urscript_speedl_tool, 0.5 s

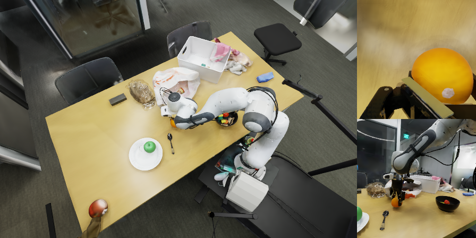R -23 1163 559, 0 100 1, 75 1 -66, 71. Camera 1194, 0 89 45, 100 0 0

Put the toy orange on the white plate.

speedl(in_tool([0.001, 0.000, -0.019, 0.00, 0.00, 0.00]), a=5)
rq_move(163)
